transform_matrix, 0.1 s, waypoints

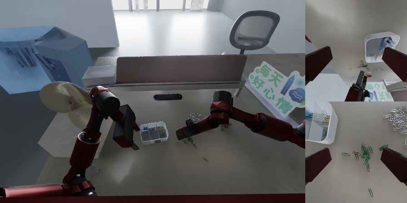R 499 -176 83, 40 16 -90, 34 -94 -1, 92. L 448 72 127, 0 -34 -94, 100 1 0, 92. Base. Head 0 45. Camera 92 -5 717, 71 0 -70, -1 -100 -1
right matrix: 0.852 0.341 0.396 0.499 0.303 -0.940 0.157 -0.176 0.426 -0.014 -0.905 0.083; gripper: 0.092
left matrix: -0.006 1.000 0.000 0.448 0.940 0.006 -0.341 0.072 -0.341 -0.002 -0.940 0.127; gripper: 0.092
base: 0.000 0.000 0.000
head: 0.000 0.778

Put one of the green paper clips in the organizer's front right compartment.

right matrix: 0.853 0.337 0.398 0.499 0.299 -0.941 0.157 -0.176 0.427 -0.015 -0.904 0.084; gripper: 0.053
left matrix: -0.013 1.000 0.006 0.448 0.940 0.014 -0.340 0.072 -0.340 0.001 -0.941 0.127
base: -0.001 0.000 0.000
head: 0.000 0.777
